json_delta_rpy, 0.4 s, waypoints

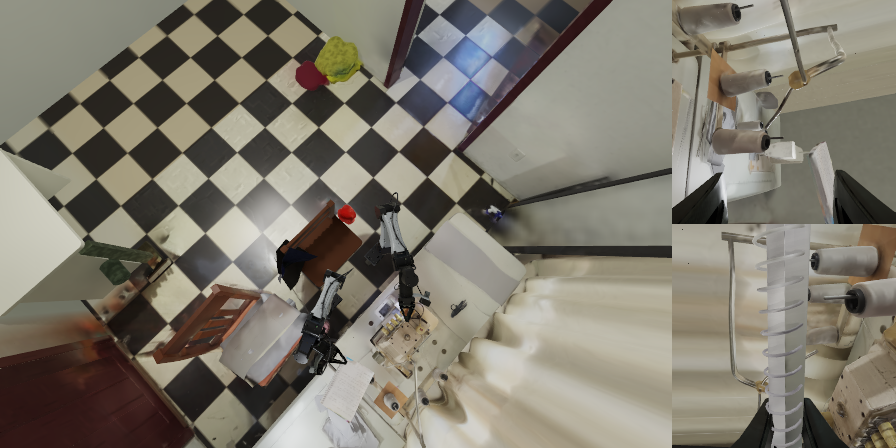R 205 -306 387, 96 18 -20, -18 -12 -98, 15. L 279 9 369, 70 -69 -17, 1 -22 97, 53. Camera 7 -146 1779, -16 16 -97, 71 70 0

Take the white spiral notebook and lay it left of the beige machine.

{"right": {"position": {"x": -2.6, "y": 69.1, "z": 26.5}, "rotation": {"roll": 4.4, "pitch": -3.7, "yaw": 9.2}, "grip": 0.00}, "left": {"position": {"x": -15.7, "y": -39.2, "z": 22.3}, "rotation": {"roll": -7.9, "pitch": 1.6, "yaw": -9.7}, "grip": 0.55}}
